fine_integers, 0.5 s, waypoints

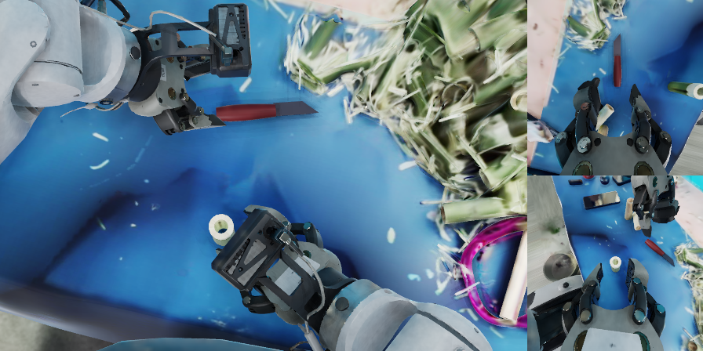R 305 59 103, 38 78 -49, 90 -44 0, 43. L 454 124 67, 17 -55 -82, -95 -30 0, 48. Camera 190 8 995, 20 4 -98, 21 -98 0
30502,5882,10310,-19758,-12354,-11591,4302,45415,12431,6733,21694,-15966,6934,4831

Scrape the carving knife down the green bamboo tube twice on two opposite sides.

31487,7965,6949,-19699,-12386,-11576,4260,45873,9687,2374,21895,-16158,6533,4782
